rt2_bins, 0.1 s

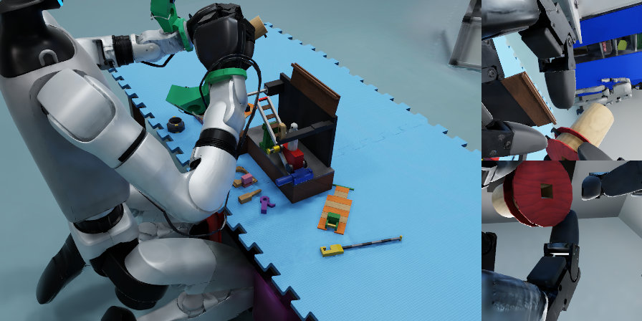R 318 19 287, 80 53 -28, -19 67 72, 48, tips 3 57 128, 0 114 121, -42 46 51. L 335 73 287, -18 -98 13, -87 10 -49, 25, tips -5 -72 128, -6 -104 123, -46 -48 60. Camera -94 -681 655, 41 67 -62, 85 -53 0

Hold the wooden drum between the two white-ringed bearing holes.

0 128 128 128 128 127 128 255 128 128 128 128 128 128 128 128 128 128 123 128 128 127 127 169 128 128 128 128 128 128 128 128 128
